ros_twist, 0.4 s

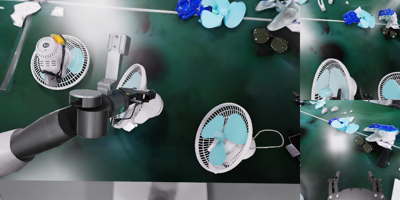R 371 -425 162, 76 30 -57, 38 -93 1, 70. L 367 47 170, 42 -33 -84, -24 -94 25, 49. Camera 147 -4 851, 27 4 -96, 1 -100 -4

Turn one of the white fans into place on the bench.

right_twist: {linear: {x: 0.000, y: 0.000, z: 0.000}, angular: {x: 0.00, y: 0.00, z: 0.00}}
right_gripper: {position: 0.070}
left_twist: {linear: {x: 0.006, y: -0.004, z: -0.011}, angular: {x: 0.16, y: -0.06, z: 0.00}}
left_gripper: {position: 0.042}
